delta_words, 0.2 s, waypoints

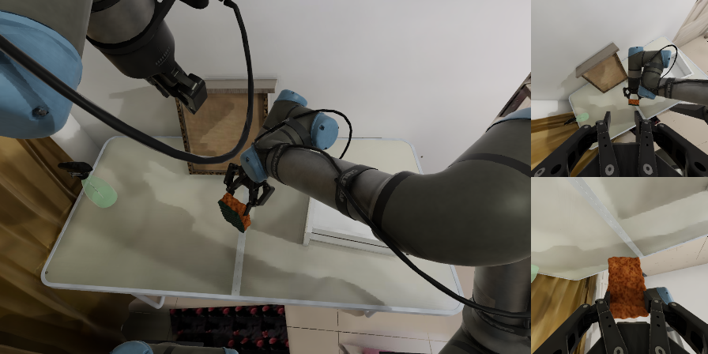R -122 674 382, -49 60 -63, 78 -2 -63, 59. L -151 293 363, 2 92 38, 82 21 -54, 50. Camera 853, -5 82 57, 100 7 0

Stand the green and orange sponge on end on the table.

R left 6 down 62 near 2 tipaway 1 cw 1 tipright 2 close 40 L right 0 tipaway 0 open 1
